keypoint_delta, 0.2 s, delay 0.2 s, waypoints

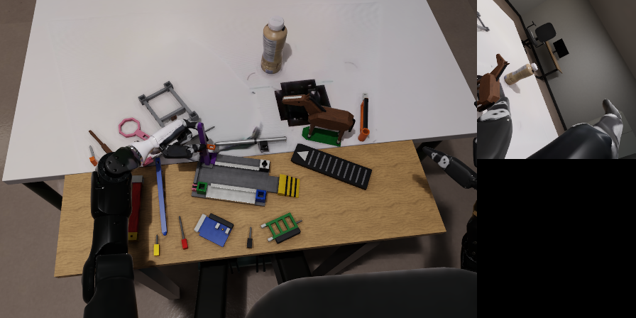R 379 555 339, -59 1 80, 36 -89 27, 100, tips 0 60 173, -2 170 174, -14 100 120, -32 100 119, -50 102 118. L -76 750 415, 95 27 -16, 16 0 99, 11, tips -1 105 161, -4 137 172, 7 102 116, 26 106 115, 44 111 111. Camera 872, 0 90 45, 100 0 0

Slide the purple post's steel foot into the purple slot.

R499500499501498501502499501 L501500502498500489501500510i500500500
